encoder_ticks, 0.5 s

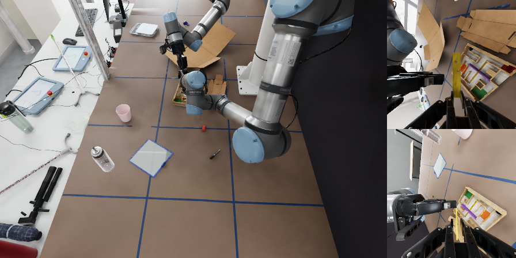R joints 37 -31 56 -30 142 69, 456 128 163, -29 64 -71, 29 -65 -70, 22. L joints -37 -107 -91 -161 -108 74, 477 182 136, 29 -65 -70, -29 64 -71, 21. Camera 372 1111 1020, 2 -57 -82, -100 -3 -1
2465,1691,2681,1708,3662,2838,22,1622,833,1008,211,814,2886,21

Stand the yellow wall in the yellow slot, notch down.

2451,1704,2657,1714,3645,2832,22,1622,833,1008,212,813,2885,0
